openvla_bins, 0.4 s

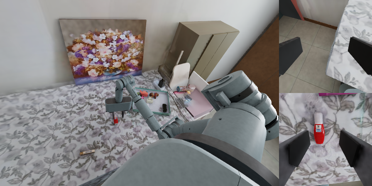R -148 158 914, -14 66 73, 96 -8 26, 56. L -715 464 462, -61 8 79, 68 -47 57, 88. Base. Head -48 52. Camera 862, 15 -66 -74

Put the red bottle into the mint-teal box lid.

117 139 134 127 126 128 164 128 128 128 128 128 128 252 128 128 128 128 128
